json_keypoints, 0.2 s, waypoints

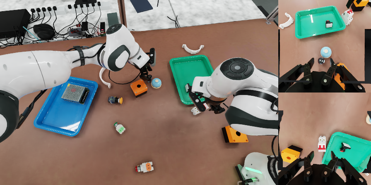R 322 -354 107, 8 -23 -97, 95 31 1, 69. L 549 -106 75, -11 -44 -89, -97 25 -1, 65. Camera 144 10 723, 42 -5 -91, -14 -99 -1
{"right": {"points": [311.7, -326.2, 223.3, 279.3, -367.3, 106.5, 364.2, -339.8, 107.4]}, "left": {"points": [562.2, -53.5, 182.3, 508.1, -95.7, 75.0, 590.6, -116.7, 75.5]}}

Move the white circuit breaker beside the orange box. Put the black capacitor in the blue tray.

{"right": {"points": [304.0, -328.4, 213.1, 271.9, -370.5, 96.6, 355.6, -340.1, 96.6]}, "left": {"points": [561.4, -52.1, 184.1, 507.0, -94.1, 76.9, 589.7, -115.3, 77.2]}}
